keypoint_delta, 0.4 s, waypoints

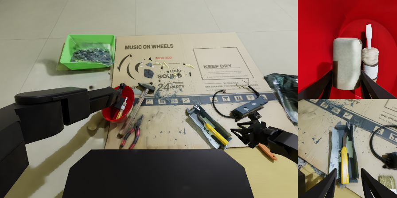R 393 584 186, -36 75 56, 84 -1 55, 43. L -201 701 373, -14 97 20, 90 21 -39, 46. Base. Camera 757, 0 86 50, 100 1 0

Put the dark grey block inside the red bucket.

R500500500496500498504500502 L500500500513503494487497506 B500500500
